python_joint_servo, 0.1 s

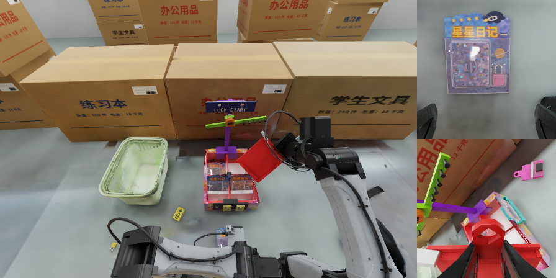R joints 2 72 92 -63 -4 49, 323 -175 345, 73 10 -68, -45 -68 -58, 26. L joints -92 76 48 -61 -18 -91, 46 -9 79, 32 -3 -95, -1 -100 3, 96. Camera -71 69 822, 68 1 -73, -1 -100 -2
right.servo_j([0.041, 1.258, 1.612, -1.105, -0.075, 0.848])
right.gripper.move(0.026)
left.servo_j([-1.604, 1.330, 0.846, -1.066, -0.320, -1.594])
left.gripper.move(0.096)

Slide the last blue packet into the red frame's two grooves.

right.gripper.move(0.014)
left.servo_j([-1.611, 1.336, 0.826, -1.076, -0.353, -1.608])
left.gripper.move(0.097)
